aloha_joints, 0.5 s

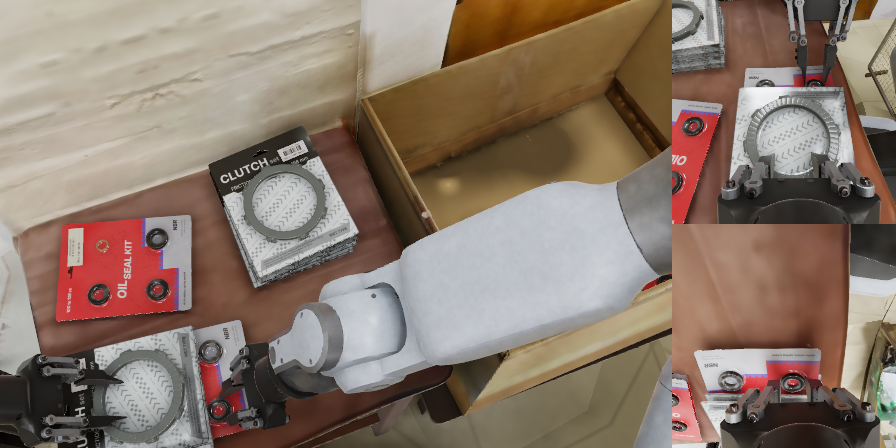R joints -120 -69 77 130 -87 16 -1, 238 92 36, -8 53 -84, -99 -15 0, 27. L joints 150 -13 -105 -129 -36 22 59, 257 217 50, 6 -58 -81, -99 -14 3, 41. Camera 119 -29 875, 38 -4 -93, -9 -100 0
[2.613, -0.230, -1.840, -2.258, -0.625, 0.376, 1.024, 0.46, -2.101, -1.205, 1.348, 2.262, -1.521, 0.276, -0.019, 0.30]

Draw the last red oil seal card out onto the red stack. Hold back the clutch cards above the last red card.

[2.617, -0.229, -1.834, -2.253, -0.617, 0.388, 1.024, 0.47, -1.973, -1.000, 1.142, 2.324, -1.712, 0.221, 0.142, 0.00]
